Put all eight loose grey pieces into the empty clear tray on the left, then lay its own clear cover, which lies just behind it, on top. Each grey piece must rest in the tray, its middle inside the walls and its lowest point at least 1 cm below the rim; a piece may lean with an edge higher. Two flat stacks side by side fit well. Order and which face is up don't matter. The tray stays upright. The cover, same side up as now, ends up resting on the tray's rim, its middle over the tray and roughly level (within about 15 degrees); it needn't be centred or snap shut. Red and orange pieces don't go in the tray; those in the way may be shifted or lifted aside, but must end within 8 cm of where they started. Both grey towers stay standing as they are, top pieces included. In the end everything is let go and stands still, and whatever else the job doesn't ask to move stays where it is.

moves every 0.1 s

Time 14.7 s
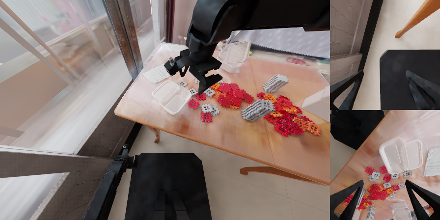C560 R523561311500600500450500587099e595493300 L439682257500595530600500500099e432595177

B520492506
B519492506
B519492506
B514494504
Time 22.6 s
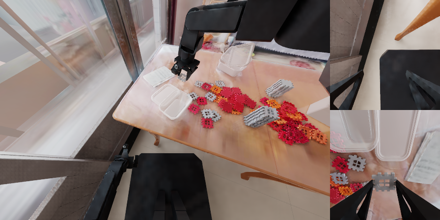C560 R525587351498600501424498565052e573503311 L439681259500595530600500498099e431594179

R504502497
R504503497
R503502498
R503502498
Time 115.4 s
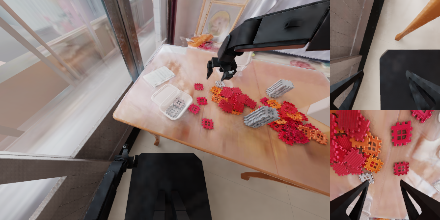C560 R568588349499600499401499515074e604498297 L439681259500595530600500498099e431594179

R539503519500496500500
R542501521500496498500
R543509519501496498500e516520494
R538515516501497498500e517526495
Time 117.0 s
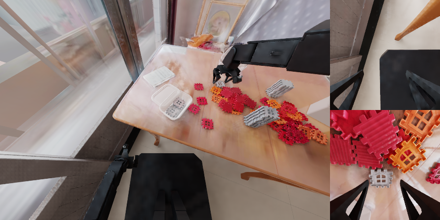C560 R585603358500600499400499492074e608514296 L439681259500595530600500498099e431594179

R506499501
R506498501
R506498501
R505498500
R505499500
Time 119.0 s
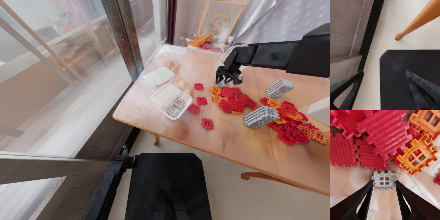C560 R588605359500600500400500493052e609515296 L439681259500595530600500498099e431594179

R496502499499499500494
R498483499500503500504
R498464499500506500500
R493450502501510501500
R495447504502516502500
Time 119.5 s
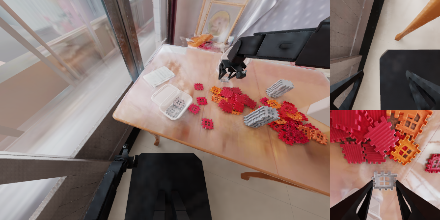C560 R588593359502600499400502507052e610509295 L439681259500595530600500498099e431594179

R495469501501509502500e506488494
R495488499
R498499498
R500501496
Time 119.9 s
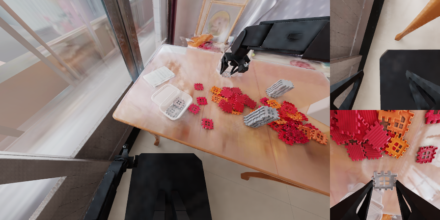C560 R587588359500600500401500511052e611507294 L439681259500595530600500498099e431594179

R501500497
R501499498
hold
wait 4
R488499492500503500500
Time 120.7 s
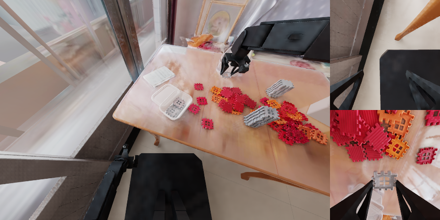C560 R587588358501600499401501513052e611507293 L439681259500595530600500498099e431594179

R475499483500505500500
R462499478500502502500
R459497479500501502500
R460498478500502501500
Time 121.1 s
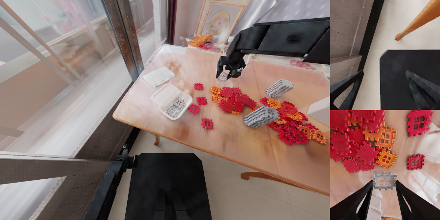C560 R578588350502600500403502523052e612507293 L439681259500595530600500498099e431594179

R460498479500502501500
R455500477499500502500
R455502477499501502500
R457501477499501502500
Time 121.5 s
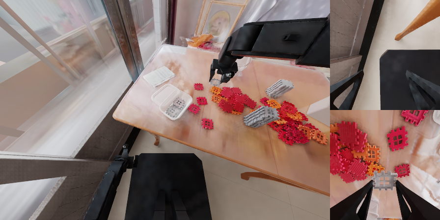C560 R565587342502600500405502530052e610510295 L439681259500595530600500498099e431594179

R458501477500501502500
R457500477500501502500
R456500476499501502500
R457500477499501502500
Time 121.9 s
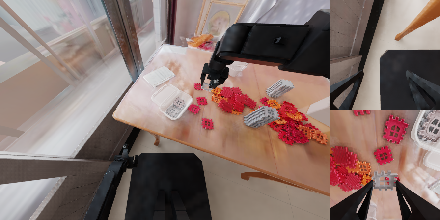C560 R553587334502600500407502537052e606516298 L439681259500595530600500498099e431594179

R457500477499502502500
R458501477499502502500
R465494490504504499500
R469493493503506499500
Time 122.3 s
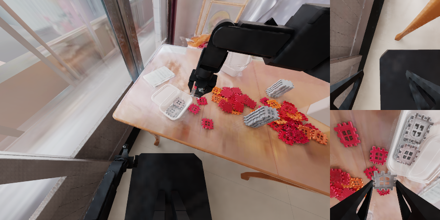C560 R537587323499600499409499541052e598515302 L439681259500595530600500498099e431594179

R470499489501507500500e471470512
R471501487501505498490e464458512
R474498484501503495490
R470500479500502497504
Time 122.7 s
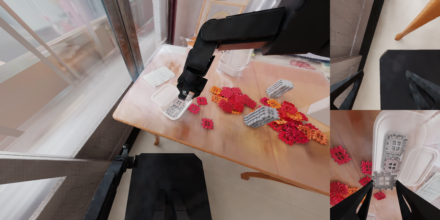C560 R524587318498600500414498551052e588504306 L439681259500595530600500498099e431594179

R470503477500502498500
R470501477500502498500
R471500479500502498490
R481501485
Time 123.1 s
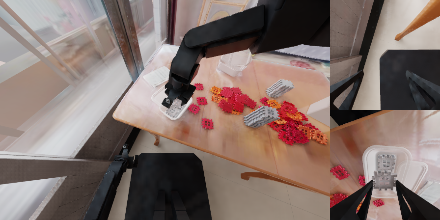C560 R514588311498600499417499556052e577501309 L439681259500595530600500498099e431594179

R490510490500501498504
R492516494500505499500
R491518491499504499500
R492517490498503499490
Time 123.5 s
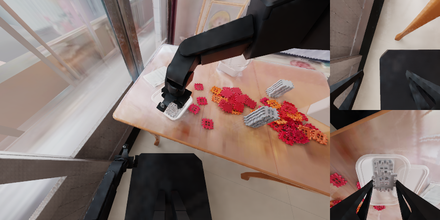C560 R510592309499600501421498562052e574503310 L439681259500595530600500498099e431594179

R495514493
R497512495499499499504
R498512497e497515503
R498511499500499499490e498515502
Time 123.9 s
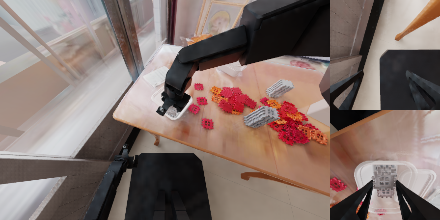C560 R511596307500600499421501562052e573507311 L439681259500595530600500498099e431594179

R496510500
R496507504501500500504
R496506504
R496504502
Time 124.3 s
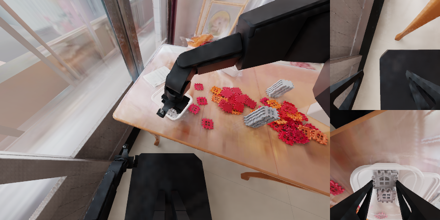C560 R511599307500600499421501562052e573510311 L439681259500595530600500498099e431594179

R496502502501500500490
R496501502
R496501502501500500504
R496501501
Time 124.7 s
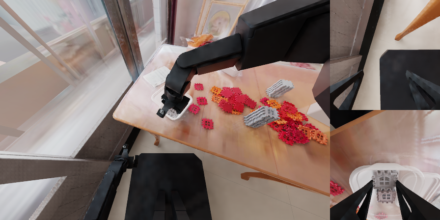C560 R511599307500600499421501562052e573510311 L439681259500595530600500498099e431594179

R496501501
R496501501500499500490
R497500501
R499499501500500500504
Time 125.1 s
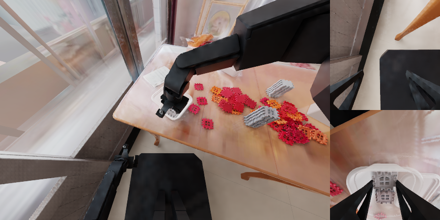C560 R510600307501600500421501561052e572510312 L439681259500595530600500498099e431594179

hold
hold
R499499500500500500514
R499499500500500500509
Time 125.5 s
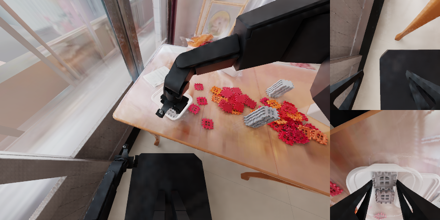C560 R510599307501600500421501561058e572510312 L439681259500595530600500498099e431594179

R499499500500500500506
hold
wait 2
R500488501
R500477501
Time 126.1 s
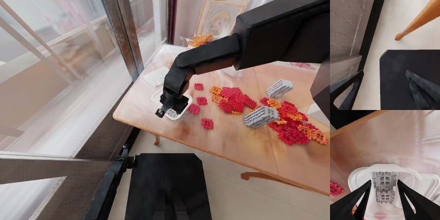C560 R510598307501600499422501562062e572509311 L439681259500595530600500498099e431594179

R499468504
R499466503
R502480509500507500469
R504492517498515500469
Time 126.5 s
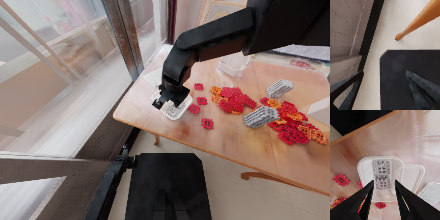C560 R508588309499600498425501566039e572501310 L439681259500595530600500498099e431594179

R508499525497519499482
R511501530499521498500
R512499531499522498500e510502499
R513499529498521498500e512504499
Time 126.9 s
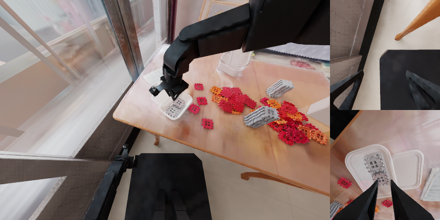C560 R509587319500600495445504583029e572500310 L439681259500595530600500498099e431594179

R511500530498522500500
R509501527497522500500
R511501527497521499500
R513503528497521499500
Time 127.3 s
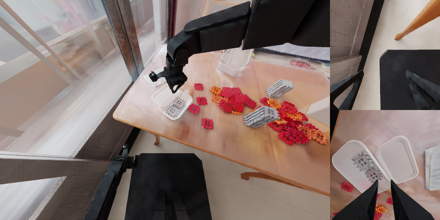C560 R510586327497600492467507594029e574501310 L439681259500595530600500498099e431594179

R514503528497521498500e508510500
R514504527497521498500e509512500
R509503525497522501500
R510499527498521500500
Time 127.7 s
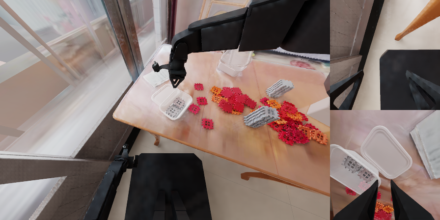C560 R512587337497599489495511599029e574505310 L439681259500595530600500498099e431594179

R510499527498521500500
R509500527497521500500
R507503523497520500500
R507504523498521500500
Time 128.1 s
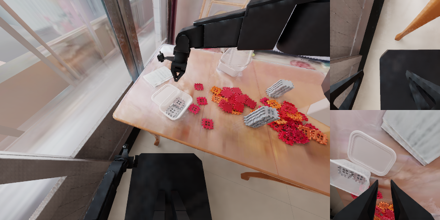C560 R516587348493599487528514595029e574506311 L439681259500595530600500498099e431594179

R502508514497519500500
R500513510496519500500
R498519502496518500500
R498523498497519499500
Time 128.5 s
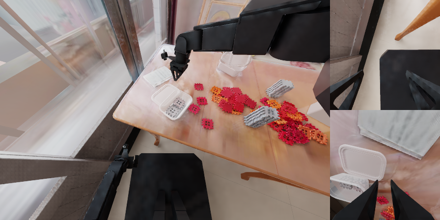C560 R517592353490599487554517582029e573510311 L439681259500595530600500498099e431594179

R497522493497510500500
R496519490
R497517491
R499514494
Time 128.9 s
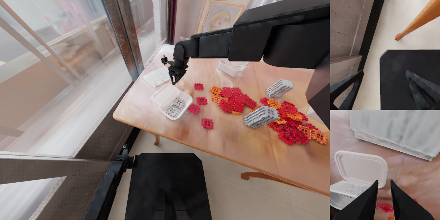C560 R514597351487598485558520579029e572514312 L439681259500595530600500498099e431594179

R501512496
R502512497
R503512497
R504513497
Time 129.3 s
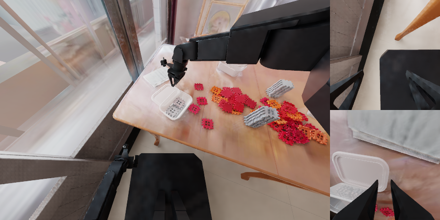C560 R514600351487598485558520579029e572516312 L439681259500595530600500498099e431594179

R504513497
R504510498
R503506498
R504504499
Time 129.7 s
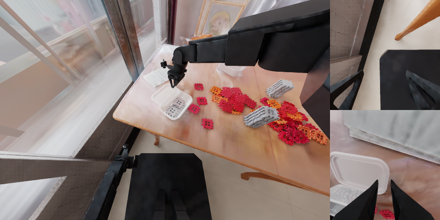C560 R514602350487598485558520579029e571517312 L439681259500595530600500498099e431594179

R504504499
R504504499
R504504499
R503503499
R502502499
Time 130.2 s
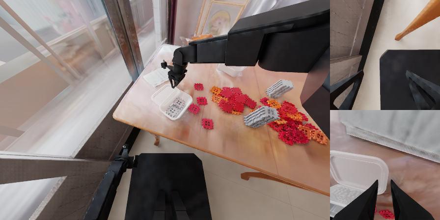C560 R514603350488598485558519579029e571517312 L439681259500595530600500498099e431594179

hold
hold
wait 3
R500504500
R500508500
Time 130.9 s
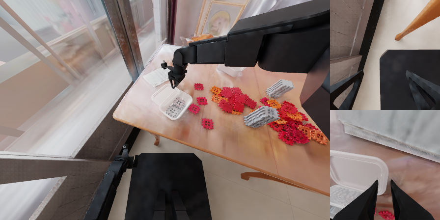C560 R515604350488598485558519579029e571517312 L439681259500595530600500498099e431594179

R500507500
R500505500
R500504500500500500471
R500504500500501500471
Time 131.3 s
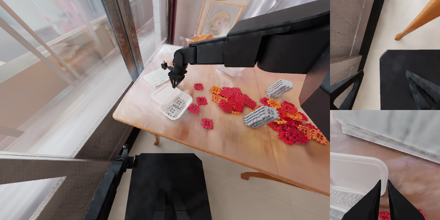C560 R514604351488598486558519579012e571518312 L439681259500595530600500498099e431594179

R500504498499500499485
R501505497499500499494
R501504498499500500494
R501505497499500500494
R494495503
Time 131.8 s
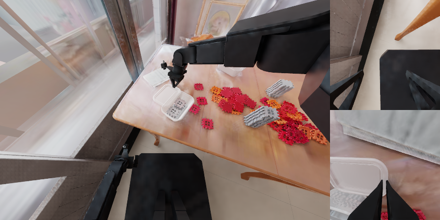C560 R514604351488598485557519580007e570518312 L439681259500595530600500498099e431594179

R487484508
R485476511
R486469512
R492453511
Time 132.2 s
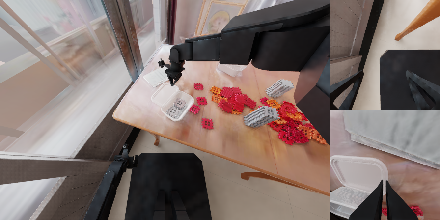C560 R512601351491598483558519579006e567517313 L439681259500595530600500498099e431594179

R494440509502501502495
R494454506502500503496
R495476503502500503496
R500493500
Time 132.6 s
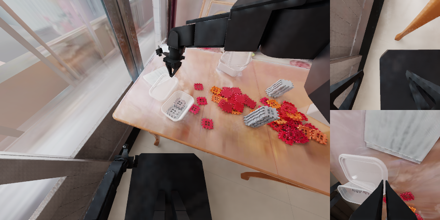C560 R509587354490598485558518580004e567508312 L439681259500595530600500498099e431594179

R500494499
R501494500
R501494499
R501495500
R500495501
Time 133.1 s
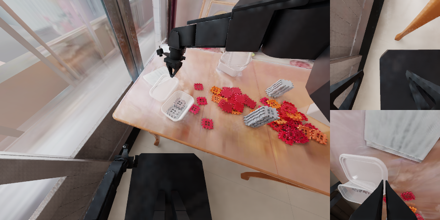C560 R510587353489598484558519579004e568508312 L439681259500595530600500498099e431594179

R499496501
R499496501
R499497501
R500497501
R500497501
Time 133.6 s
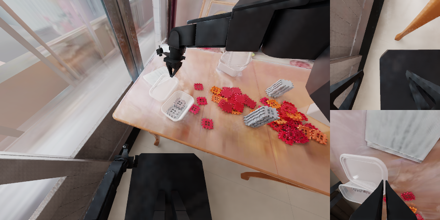C560 R509587353489598484558519579004e568508312 L439681259500595530600500498099e431594179

R500498501
hold
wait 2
R500498500495500503497
R499497499490500507497
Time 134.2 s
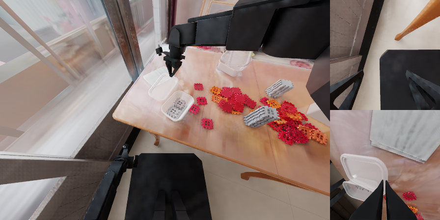C560 R508584352486597479555525579004e568509312 L439681259500595530600500498099e431594179

R501499505490502508497
R503505504489503507497
R510505491493503503497
R516504479
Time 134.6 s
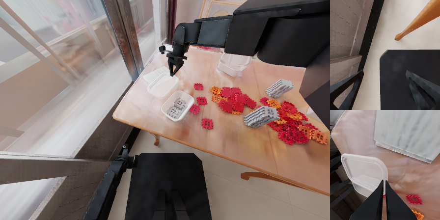C560 R510584352477592469556538574004e570512312 L439681259500595530600500498099e431594179

R521501465
R514499475500497499497
R513501474500496499497
R516504471
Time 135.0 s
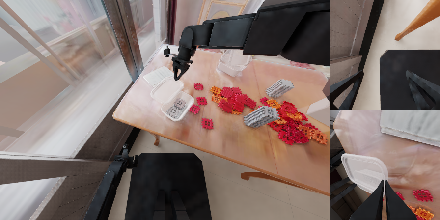C560 R515583341475592469555540573004e582509309 L439681259500595530600500498099e431594179

R523503465500498498497
R517503476500498497497
R512505478500497498497
R511508480
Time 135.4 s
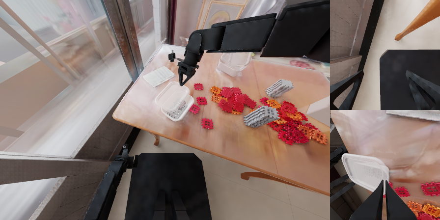C560 R520583332475592469554540574004e591507305 L439681259500595530600500498099e431594179

R514508479
R514508484
R510506487
R508506489
